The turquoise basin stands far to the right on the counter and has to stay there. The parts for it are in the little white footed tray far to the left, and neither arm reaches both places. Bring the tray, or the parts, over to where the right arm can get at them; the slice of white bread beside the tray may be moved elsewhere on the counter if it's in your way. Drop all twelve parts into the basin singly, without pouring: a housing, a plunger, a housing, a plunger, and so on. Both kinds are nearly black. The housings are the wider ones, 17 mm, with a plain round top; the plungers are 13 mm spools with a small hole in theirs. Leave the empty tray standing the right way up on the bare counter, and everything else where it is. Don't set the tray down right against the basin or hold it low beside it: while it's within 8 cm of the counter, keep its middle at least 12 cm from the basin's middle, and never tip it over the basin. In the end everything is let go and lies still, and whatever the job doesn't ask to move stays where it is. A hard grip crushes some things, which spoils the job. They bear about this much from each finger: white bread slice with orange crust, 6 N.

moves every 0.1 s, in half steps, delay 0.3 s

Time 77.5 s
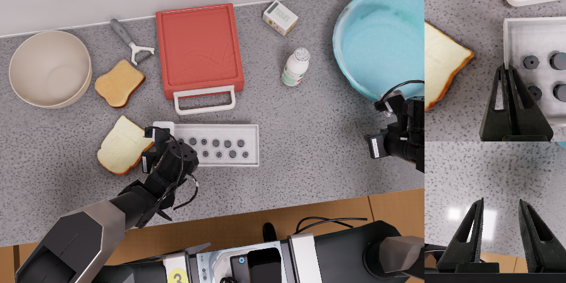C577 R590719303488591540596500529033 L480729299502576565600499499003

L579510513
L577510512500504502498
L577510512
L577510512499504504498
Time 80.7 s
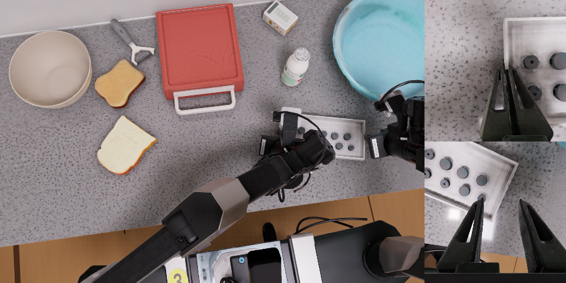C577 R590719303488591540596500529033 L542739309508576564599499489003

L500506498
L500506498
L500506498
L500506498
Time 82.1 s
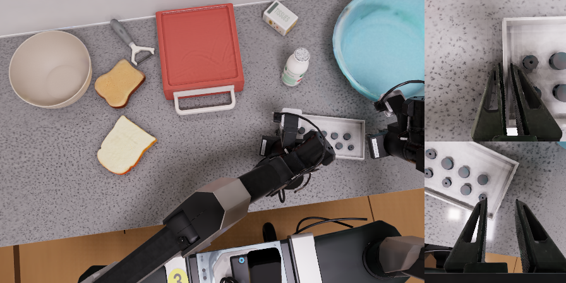C577 R590719303488591540596500529025 L543740309508576565599499489012

L500440500
L488422500
L476416497505498495500
L465412491505498495500
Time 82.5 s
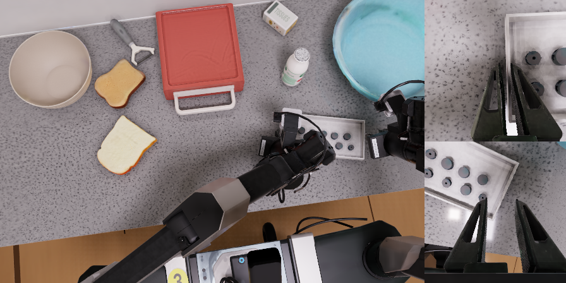C577 R590719303488591540596500529025 L542738308506577563599502488012

L476436497
L467450494
L447456487
L435446485
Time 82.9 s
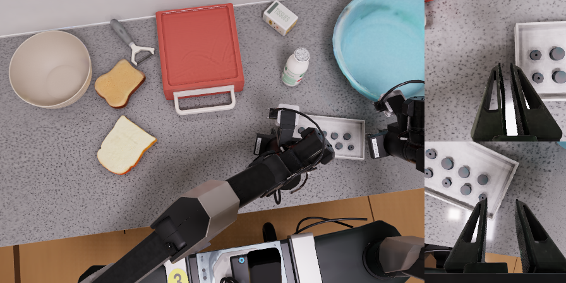C577 R590719303488591540596500529025 L537726307507577564599500488012

L433442487503498496540
L431448485503500496540
L431454485503500496540
R490504503496490499500 L427460484503498496540
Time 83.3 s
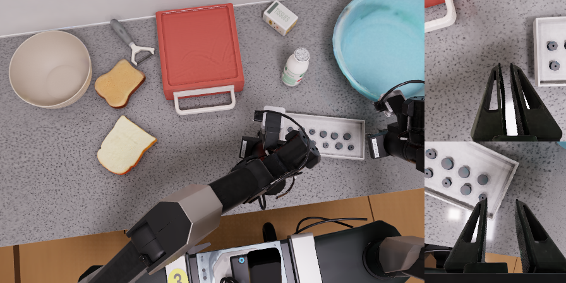C577 R590719303488591540596500529025 L527721303507577564599501488025

R479510505494480497500 L425468484503498496539
R475514507492478497500 L425474484503498496524
R471518504490476497500 L425478486503498496509
R471518506490476497500 L423482486
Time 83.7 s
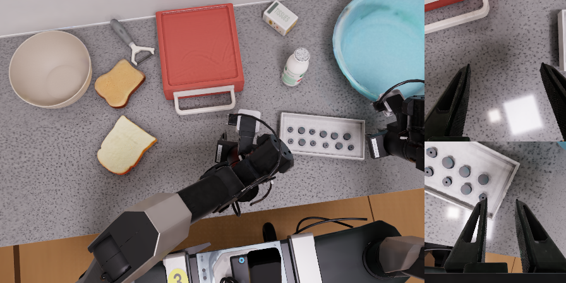C577 R589719304487591538594499535025 L514716299507577563599501488086

R471518506490476497500 L423484486
R471518506490476497500 L423484484
R471518506491474495500 L423484484
R471516504493476495500 L423484484
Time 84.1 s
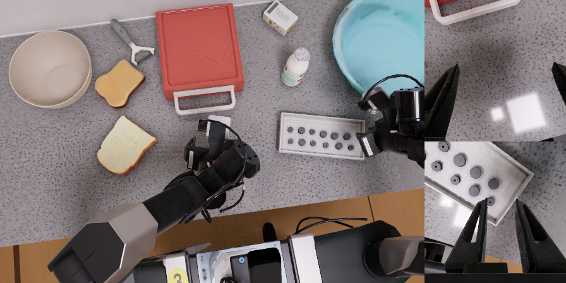C577 R584721305484594531587498549025 L500716296507577563599501488094

R482512502494486497500 L453484492
R482518502494484497500 L460486495
R477524505492480497500 L460488495
R477526505492480497500 L455486492
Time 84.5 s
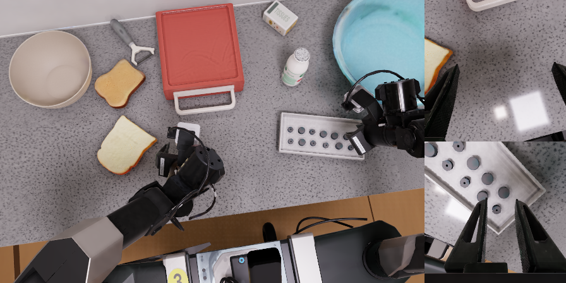C577 R580724306482595525579499561025 L487715293507577563599501488094

R482522502494486497500 L468484496
R488522498496492499500 L480486499
R494522499 L488488500
R496522499 L490486499
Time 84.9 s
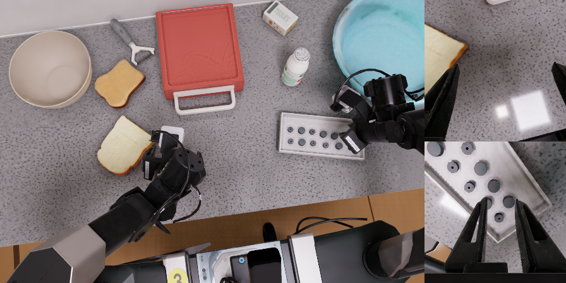C577 R577728307482596519572499570025 L480715292507577563599501488094

R496520497496498499500 L490486501
R496518497 L490486501
R496518499498496500500 L492488501
R494520497 L492486501
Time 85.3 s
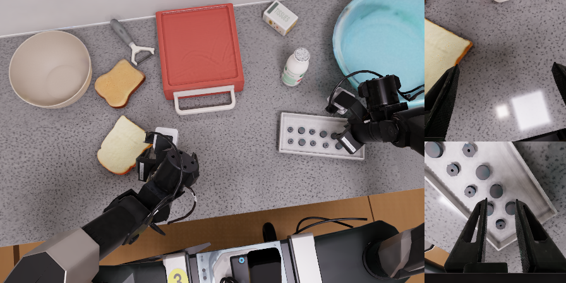C577 R576731307482597519571500571025 L478715291507577563599501488094

R496514497 L494486501
R496508497 L496486501
R496504499 L498488502
L498488502
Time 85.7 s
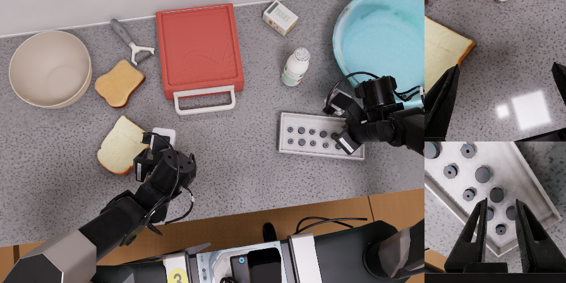C577 R576734307482597518570500572025 L477715291507577563599501488094

L498490502
L498494502
hold
hold
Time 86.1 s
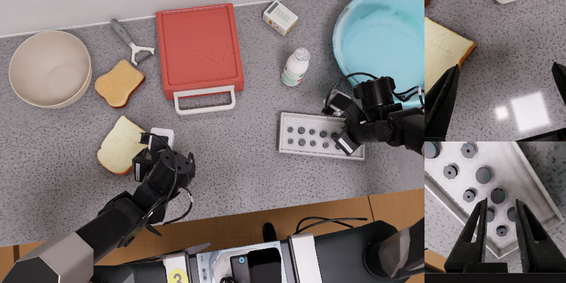C577 R576734307482597518570500572025 L477714291508577564599500488094

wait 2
R498516500
R496532499
R497536496
R501530496
R500518498
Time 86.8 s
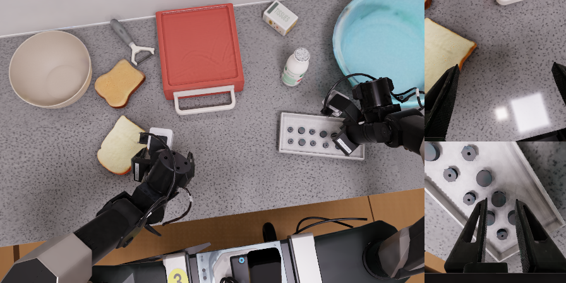C577 R575737307481596519569500572025 L477714291508576564599500489094

R502510498
R502504500500500500483
R502502500500500500483
R502502500500500500492
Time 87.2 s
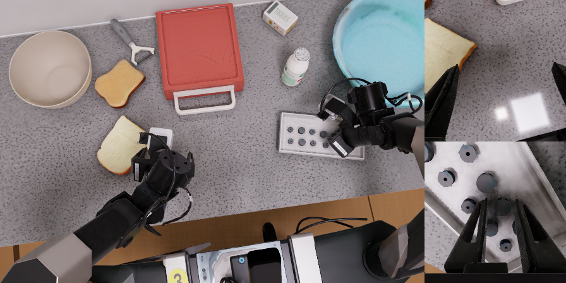C577 R575741307481597517569500572025 L477714291508576564599500488094

R502500500500500500494
R502500500500502500494
R500500500500500500494
R500452500
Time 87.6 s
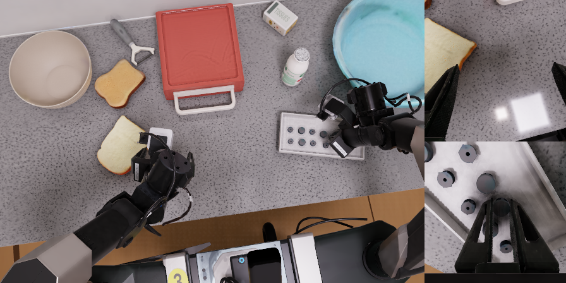C577 R574741307481597518569500572015 L477714291508576564599500488094

R500402500
R499416510506500501490
R496458512510500501490
R500490500
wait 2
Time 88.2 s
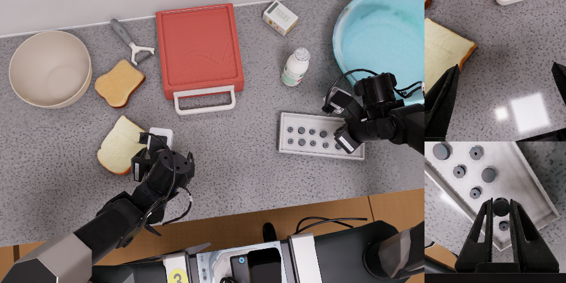C577 R574729307481597518569500572015 L477714291508576564599500488094

hold
hold
hold
R518474529
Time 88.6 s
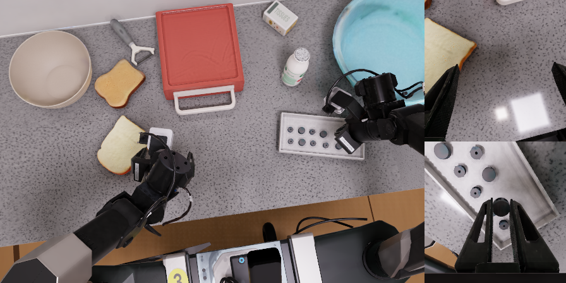C577 R574729307481597517569501572015 L477714291508576564599500488094

R537448555500502500490
R545442573502506500490
R546454567500506500490
R542472562
R542482560
R544496562498506502490
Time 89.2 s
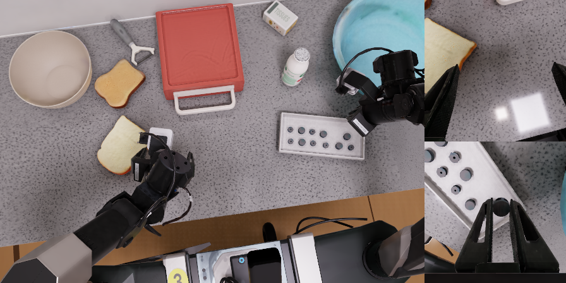C577 R581718317482597518569500573015 L477714291508576564599500488094

R546504567498506502490
R542510560
R541518556
R541524556
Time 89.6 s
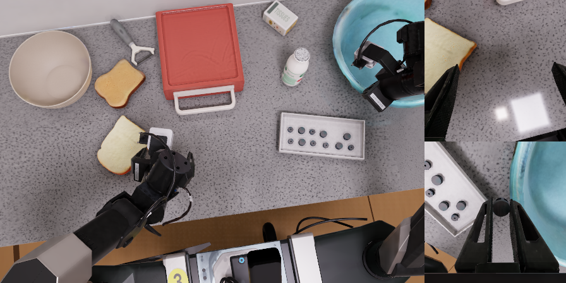C577 R588714329481596519570499572015 L477714291508576564599500488094

R541538556498504500490
R537550553
R534562545
R531570542496504501490
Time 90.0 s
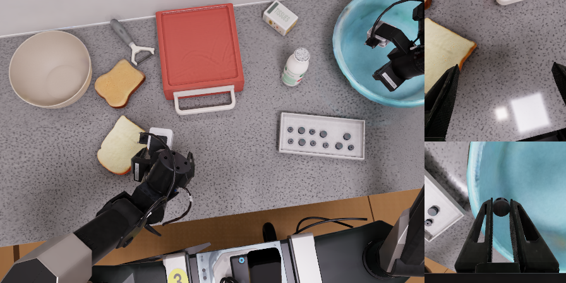C577 R596716340482596519571499571015 L477714291508576564599500488094

R527566536
R526564534
R524564533
R515550522498502500514
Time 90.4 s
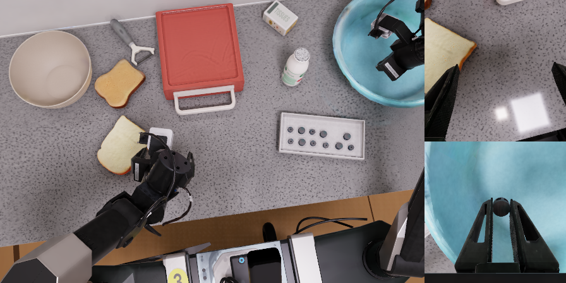C577 R601726348482597519572500570015 L477714291508576564599500488094

R507536509498502502508
R493478475500504502500
R483426447500508500500
R485428464504504499500
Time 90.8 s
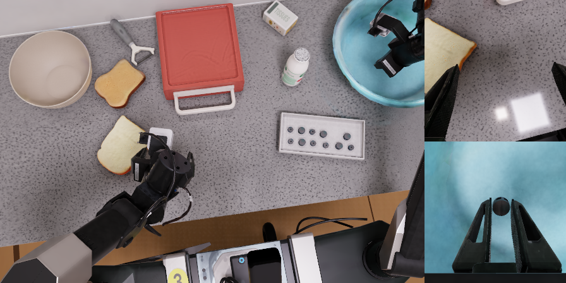C577 R604735352482597518572501569024 L477714291508576564599500488094

R491454491508500499500
R496486499
hold
hold
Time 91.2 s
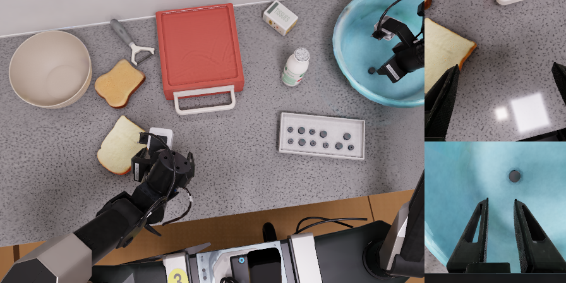C577 R602726346483597519574500567023 L477714291508576564599500488094

hold
R489470474500502500500
R479438447500506500500
R472432436502506500500
R472444438506504499500
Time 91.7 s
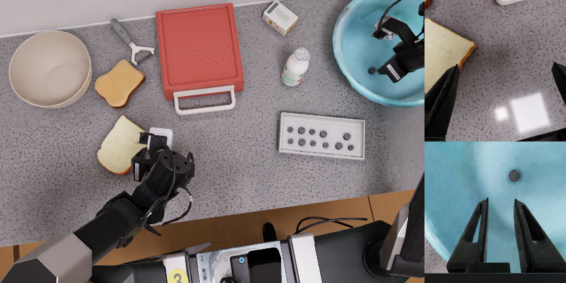C577 R602726344482597517575502566023 L477714291508576564599500488094

R472470434504504499500
R471484430
R472490434504502499500
R472496434504504499500
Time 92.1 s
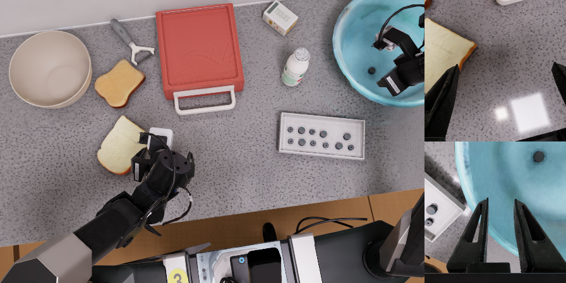C577 R597717331483597518578502562023 L477714291508576564599500488094

R472502434504504501500
R474506434
R474514436504502499500
R474520436504504499500
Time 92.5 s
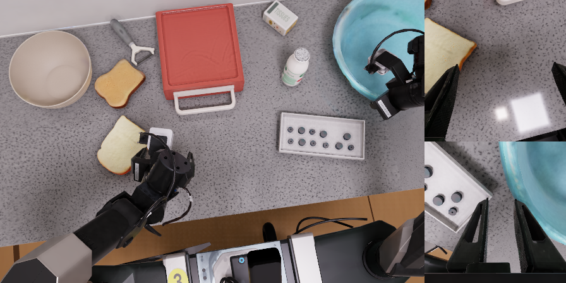C577 R592719318484597518581502559023 L477714291508576564599500488094

R474520438
R478522451502500500500
R483524463
R488522472502500500500
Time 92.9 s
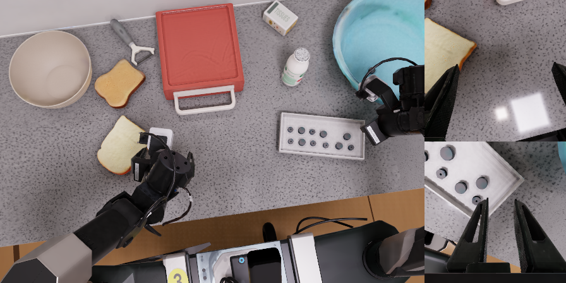C577 R587724306485597519582501557023 L477714291508576564599500488094

R492516481
R495514491
R498516498
R500518498
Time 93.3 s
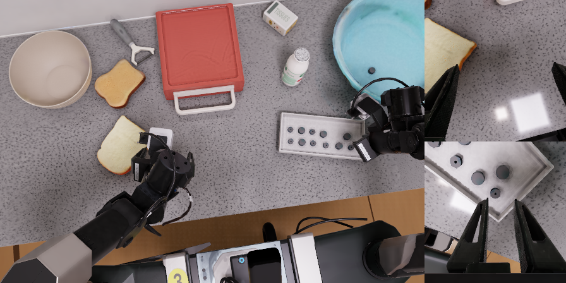C577 R585729300485597520583501556023 L477714291508576564599500488094

R501518496
R500518498
R500518498
R500518498
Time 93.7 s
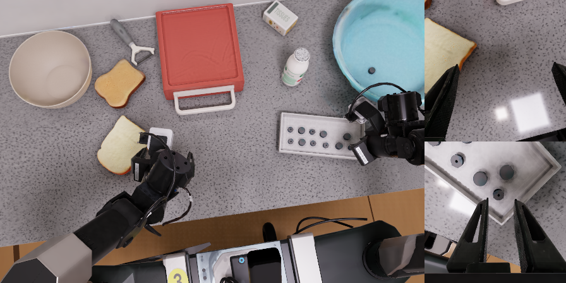C577 R585731300485596522583500556023 L477714291508576564599500488094

R500512498
R500506498
hold
hold
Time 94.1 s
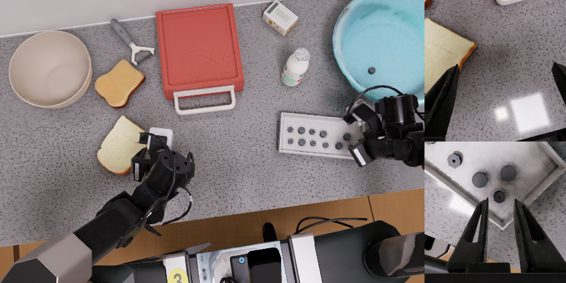C577 R585734300485597521583500556023 L477714291508576564599500488094

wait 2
R500518500
R500534500
R501536496
R501532494
R501520496
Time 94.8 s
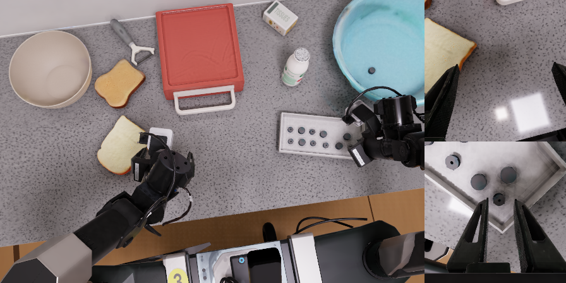C577 R584737300485596522583500556023 L477714291508576564599500488094

R500512498
R500504500498502500484
R500502500500502500484
R500500500500500500493
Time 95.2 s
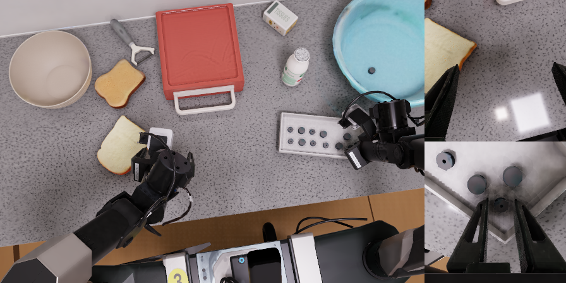C577 R585741300485597521583500556023 L477714291508576564599500488094

hold
hold
hold
R500452500
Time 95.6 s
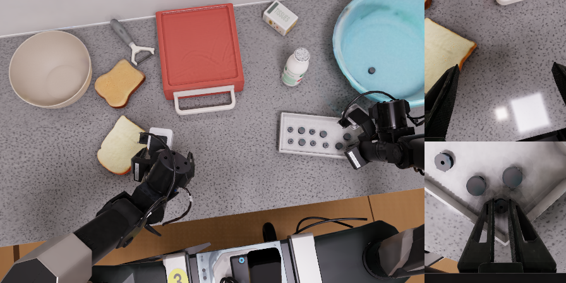C577 R585741300485597521583500555012 L477714291508576564599500488094

R500402500
R499418510508500501490
R498458514510500501490
R500492500502500500504
hold
R500498502502500500490
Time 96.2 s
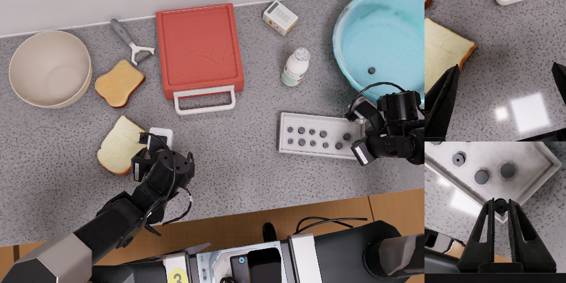C577 R585729299486597521583501555012 L477714291508576564599500488094

R516470534
R534442565500500500504
R538440578
R538458566500506500490
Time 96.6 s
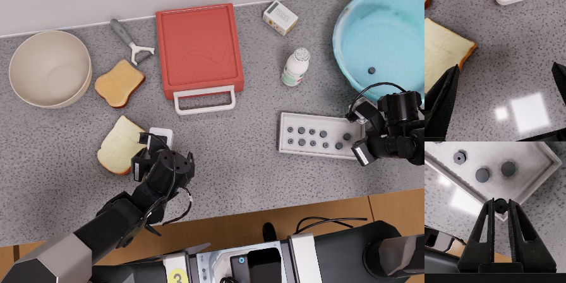C577 R585727300486597520582501557012 L477714291508576564599500488094

R536476561
R536482565498502502504
R537494568
R539504568498504500490
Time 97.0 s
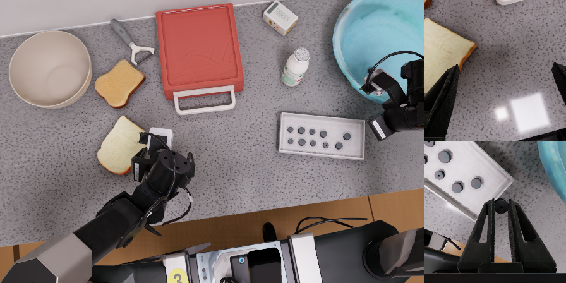C577 R591716314486597522583499556012 L477714291508576564599500488094

R540510566
R538518566496502501504
R538524566
R536540561496502501490
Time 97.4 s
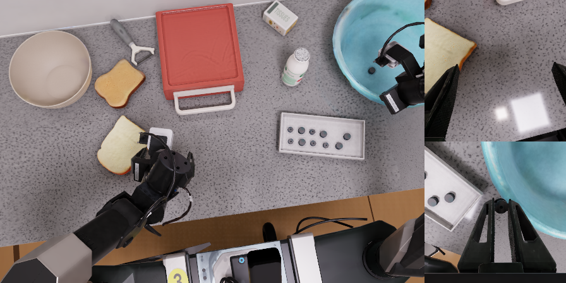C577 R598714327486596523583499556012 L477714291508576564599500488094

R533552557
R530564548496502501504
R528570546
R525570542496500501490
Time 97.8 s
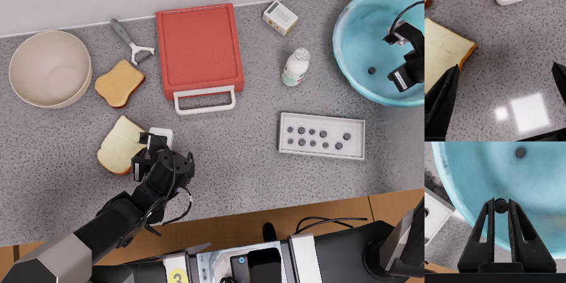C577 R604718339486596523583499556012 L477714291508576564599500488094

R523566537
R522562535498502502504
R515548522498502502514
R507534507498500502514
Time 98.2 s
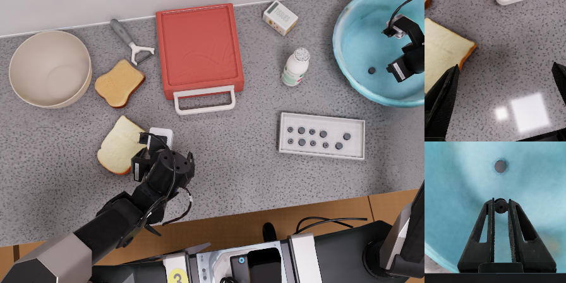C577 R608729347486597522583500556012 L477714291508576564599500488094

R487478476498512500509
R468428449500526500500
R472428466504514499500
R483452492508500499500
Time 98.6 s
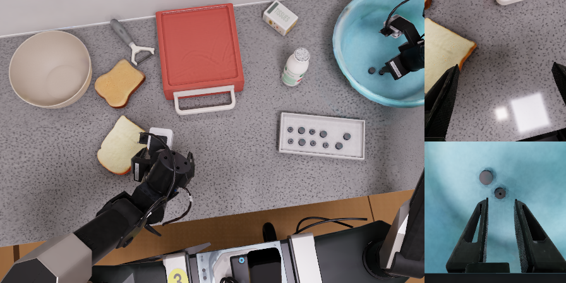C577 R610736348486597519585502552025 L477714291508576564599500488094

R498486500
hold
hold
hold
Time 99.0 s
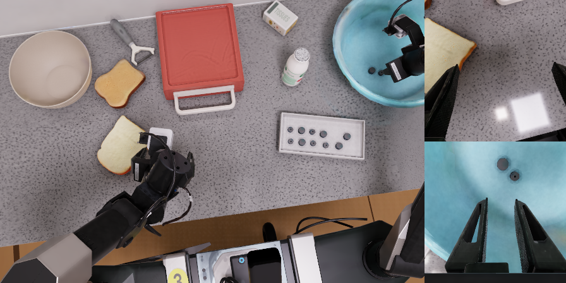C577 R607726344488597522589500546025 L477714291508576564599500488094

R483466476500512500500
R466434449500522500500
R456430440504520501500
R455444442506516499500
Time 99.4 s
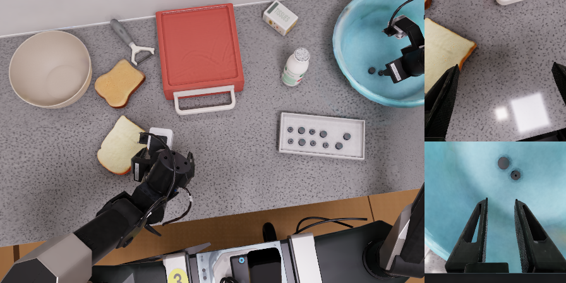C577 R606726343489597521591501542025 L477714291508576564599500488094

R456470440504514499500
R454486437504514501500
R456494438504514501500
R458502438502514498500
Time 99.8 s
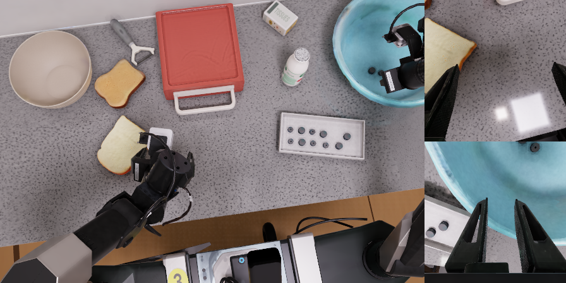C577 R599717331493597523596501527025 L477714291508576564599500488094

R456508438504512499500
R456514440502512500500
R459520442502512500500
R462524451502510500500
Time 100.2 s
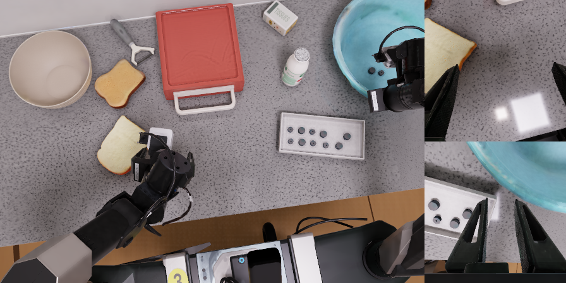C577 R592720319497597524599500514025 L477714291508576564599500488094

R473518464
R481520477502502500500
R486526484
R487530480500502500500
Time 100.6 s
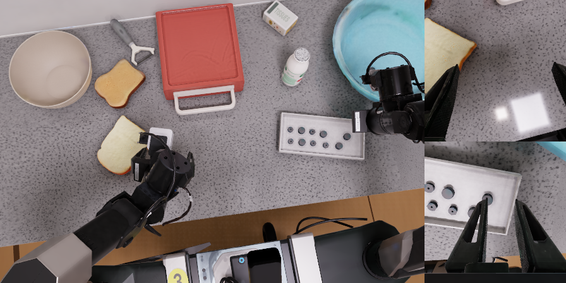C577 R585724310499597524600500506025 L477714291508576564599500488094

R490524483498504500500
R493514489
R497514496
R498516500
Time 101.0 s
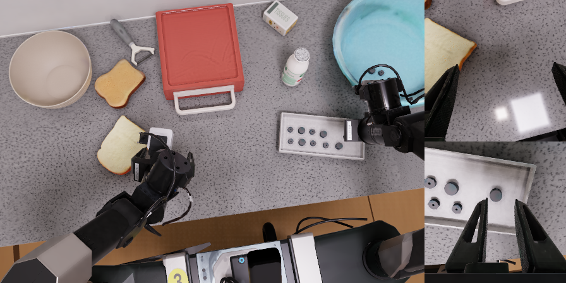C577 R583729307500597525600500502025 L477714291508576564599500488094

R498518498
R498518498
R498518498
R500516498
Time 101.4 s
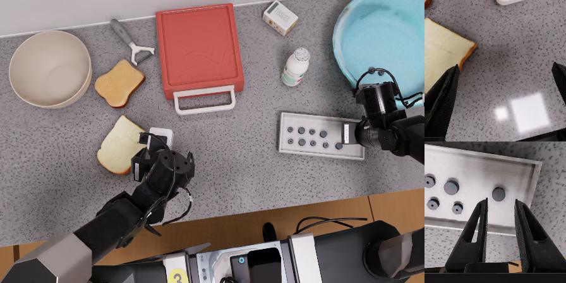C577 R583731307500597526600500502025 L477714291508576564599500488094

R500512498
R500506498
hold
hold
